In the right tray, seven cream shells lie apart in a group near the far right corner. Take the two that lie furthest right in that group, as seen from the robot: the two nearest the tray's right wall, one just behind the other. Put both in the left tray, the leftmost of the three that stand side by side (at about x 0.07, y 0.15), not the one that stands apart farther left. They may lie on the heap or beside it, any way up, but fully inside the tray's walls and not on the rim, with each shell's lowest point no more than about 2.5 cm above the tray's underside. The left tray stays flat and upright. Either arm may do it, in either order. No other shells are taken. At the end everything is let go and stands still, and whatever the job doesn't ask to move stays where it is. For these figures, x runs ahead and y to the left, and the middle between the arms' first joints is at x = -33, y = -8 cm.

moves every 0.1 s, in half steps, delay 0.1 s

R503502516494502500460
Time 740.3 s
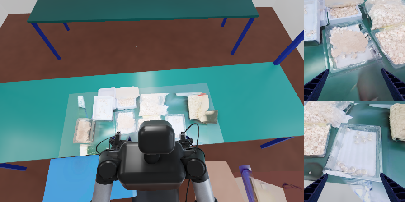C562 R547825344485560578598501518104e567760230 L437821345509556583599501488104e427761225

R507504532488504498460
R511500569478506497460
R514506593468508496460
R516498619466510495469e538608714
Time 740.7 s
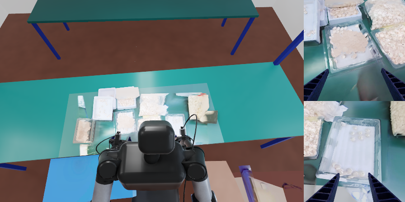C562 R549828349488570570599502515057e567769237 L437821345509556583599501488104e427761225

R518506621461510496486e538570739
R523510623462508494500
R521516618459510495500
R518522600464510495500
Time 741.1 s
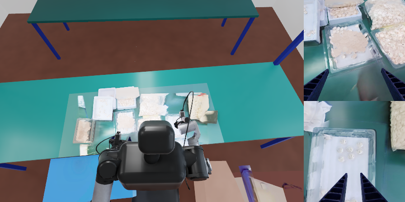C562 R553831375496590544600502506027e572784287 L437821345509556583599501488104e427761225

R515524583470508497500e499454639
R510528547480506498500e508462585
R510524528490502497500
R500516506
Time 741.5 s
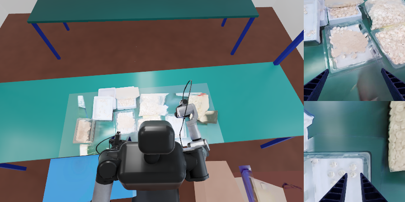C562 R556836389500596527600500501027e571778313 L437821345509556583599501488104e427761225

R501504503
hold
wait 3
R500504500
R498508499
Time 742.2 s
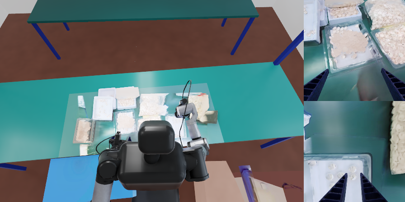C562 R556838390500597526600500501027e571778315 L437821345509556583599501488104e427761225

R498512499
R499510497
R497510497
R497512497e511496499
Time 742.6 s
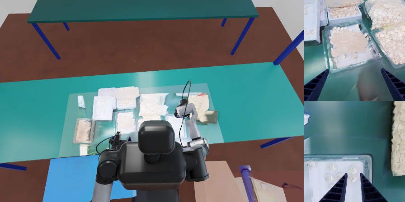C562 R556839390500597526600500501027e571778314 L437821345509556583599501488104e427761225

R497514497e513496500
R503508497
R501508498
R501512498
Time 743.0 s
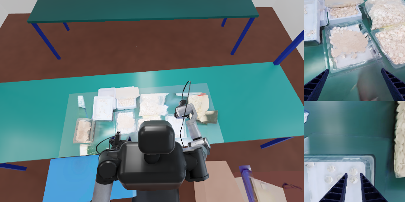C562 R555841390500597526600500502027e572777314 L437821345509556583599501488104e427761225

R501514498
R499510497
R499508497
R499508497
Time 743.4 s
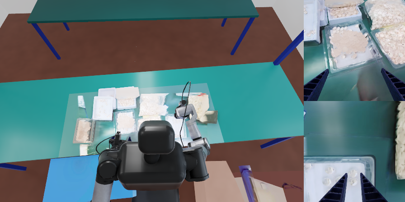C562 R555843390500597526600500501027e572777314 L437821345509556583599501488104e427761225

R499510497
R499510497e508496501
R499508497e510496501
R503506499
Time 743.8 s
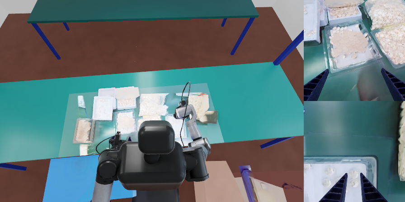C562 R555845390499597526600500501027e573777314 L437821345509556583599501488104e427761225

R500506500
R500506500
R498508499
R498508499
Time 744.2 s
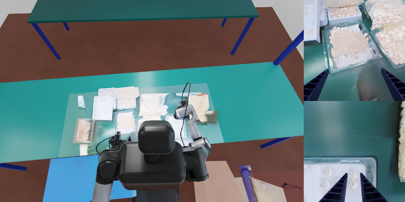C562 R555846390500597526600500501027e573777314 L437821345509556583599501488104e427761225

R500500500
R500500500
hold
hold
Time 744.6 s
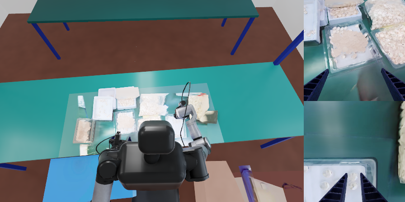C562 R555846391500597526600500501027e573777314 L437821345509556583599501488104e427761225

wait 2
R498500499502500501495
R498500499502500501495
R500500500500500500495
R500500500500500500495
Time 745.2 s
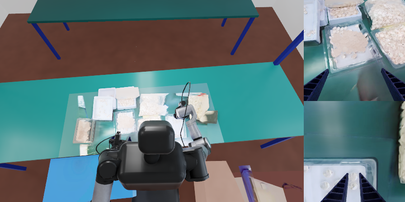C562 R555846391500596526600500501022e573777314 L437821345509556583599501488104e427761225

R500500500500500500495
R500500500500500500495
R500500500500500500495
R500500500500500500495
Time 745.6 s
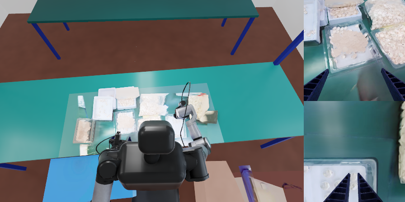C562 R555846391500596526600500501016e573777314 L437821345509556583599501488104e427761225

R500500500500500500495
R500500500500500500495
R500500500500500500495
R500500500500500500495
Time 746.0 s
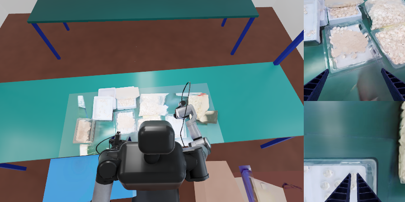C562 R555846391500596526600500501013e573777314 L437821345509556583599501488104e427761225

R500500500500500500508
hold
hold
hold
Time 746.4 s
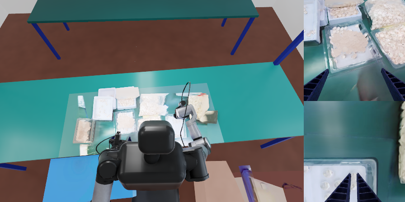C562 R555846391500596526600500501013e573777314 L437821345509556583599501488104e427761225

R494482498502498501500
R487464496502496501500
R452448491506482506500
R420440487510470509500
R397448480511462510500
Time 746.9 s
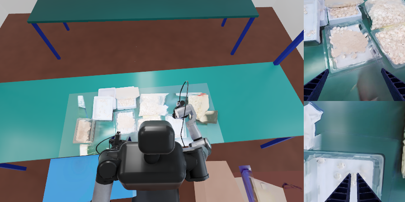C562 R548838389494596528599503510013e573777313 L437821345509556583599501488104e427761225

R384460475513458511500
R379472471513456511500e498504493
R379476471513456513500e498502499
R381482472513454511500
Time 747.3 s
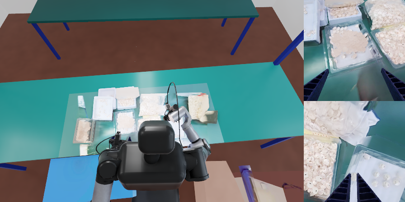C562 R524830383477592532591508540013e572779311 L437821345509556583599501488104e427761225

R378484473515456511500
R375488470515456513500
R375492470513454513500
R377496471513454513500
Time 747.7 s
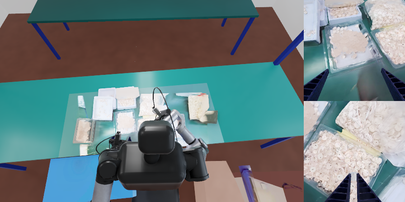C562 R499828378459586531572510569013e567780312 L437821345509556583599501488104e427761225

R379500471513456513500
R381506470511458510500
R379508471511456510500e466488535
R381516470513456513500e464482539
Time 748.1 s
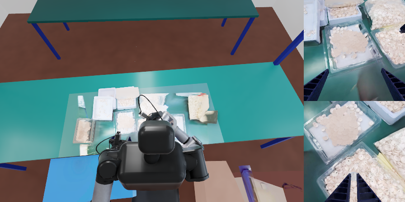C562 R472828371442578522544507589013e559780315 L437821345509556583599501488104e427761225

R385522473513456511500
R401532474510462507500
R416534481508470507500
R451538488505482504500e472482527
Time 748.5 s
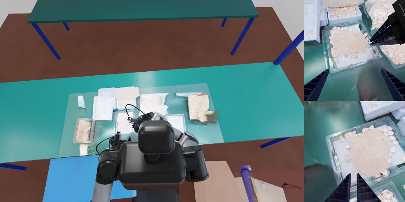C562 R449832366431571510515501599013e550777321 L437821345509556583599501488104e427761225

R477534495502492501500e490482524
R499524502
R499506502
hold
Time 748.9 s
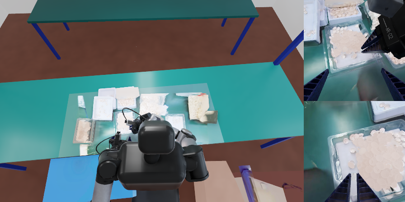C562 R444838364430571506509500600013e546775325 L437821345509556583599501488104e427761225

hold
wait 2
R500510500
R501518498
R501526496
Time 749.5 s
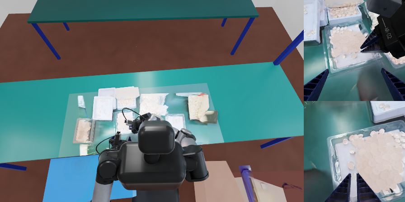C562 R444838365430571507509499600013e546775325 L437821345509556583599501488104e427761225

R501528498e503492511
R503522499e505488516
R508518502
R502508501
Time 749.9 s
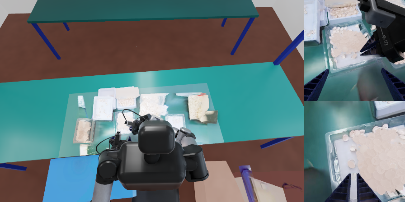C562 R444843364429571506509500600013e546774326 L437821345509556583599501488104e427761225

hold
hold
hold
R500500500500500500514
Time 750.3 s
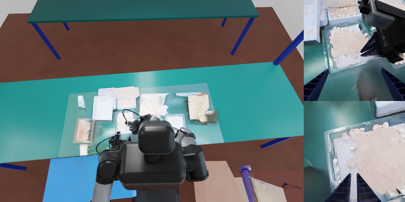C562 R444844364430571506509500600013e546774326 L437821345509556583599501488104e427761225

R500500500500500500505
hold
hold
hold
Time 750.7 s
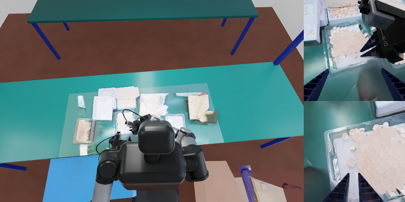C562 R444844364430571506509500600019e546774326 L437821345509556583599501488104e427761225

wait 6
R506482502500500500508
R510462501501500498508
R544440512502502494505
R572428517501502492500
